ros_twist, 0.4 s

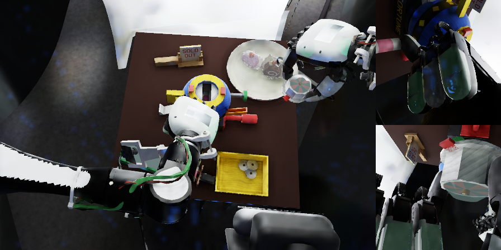R 453 -192 191, -49 52 -70, -74 -67 1, 44, tips 45 106 70, 47 37 75, 21 76 6, 35 74 -10, 48 73 -25. L 327 34 130, -5 -25 -97, 99 -15 -2, 34, tips 31 -100 73, 31 -39 76, 20 -73 13, 36 -71 1, 49 -73 -16. Camera 131 19 767, 35 3 -94, 7 -100 0

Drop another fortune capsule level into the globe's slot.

right_twist: {linear: {x: 0.000, y: 0.000, z: 0.000}, angular: {x: 0.00, y: 0.00, z: 0.00}}
right_gripper: {position: 0.024}
right_thumb: {thumb_x: 0.000, thumb_y: 0.000, thumb_z: 0.000}
right_index: {index_x: 0.000, index_y: 0.000, index_z: 0.000}
right_middle: {middle_x: 0.000, middle_y: 0.000, middle_z: 0.000}
right_ring: {ring_x: 0.000, ring_y: 0.000, ring_z: 0.000}
right_little: {little_x: 0.000, little_y: 0.000, little_z: 0.000}
left_twist: {linear: {x: 0.136, y: -0.022, z: 0.057}, angular: {x: 0.01, y: 0.00, z: 0.19}}
left_gripper: {position: 0.020}
left_thumb: {thumb_x: 0.000, thumb_y: 0.000, thumb_z: 0.000}
left_index: {index_x: 0.000, index_y: 0.000, index_z: 0.000}
left_middle: {middle_x: 0.000, middle_y: 0.000, middle_z: 0.000}
left_ring: {ring_x: 0.000, ring_y: 0.000, ring_z: 0.000}
left_little: {little_x: 0.000, little_y: 0.000, little_z: 0.000}
